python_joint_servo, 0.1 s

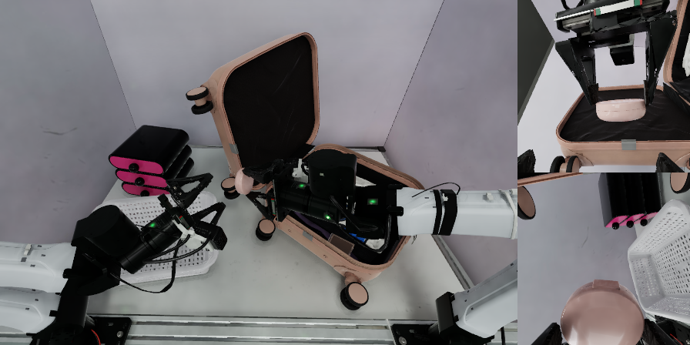R joints 68 85 62 10 10 95, 208 31 305, 52 83 -21, -17 -14 -98, 57. L joints -71 59 22 49 -23 93, 170 104 311, 66 -72 20, 12 -16 -98, 88. Camera -174 15 670, 75 0 -66, 1 -100 2
right.servo_j([1.189, 1.483, 1.087, 0.180, 0.171, 1.666])
right.gripper.move(0.057)
left.servo_j([-1.237, 1.033, 0.382, 0.853, -0.400, 1.623])
left.gripper.move(0.088)

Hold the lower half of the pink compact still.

right.servo_j([1.196, 1.478, 1.088, 0.229, 0.161, 1.661])
right.gripper.move(0.050)
left.servo_j([-1.240, 1.032, 0.377, 0.853, -0.409, 1.614])
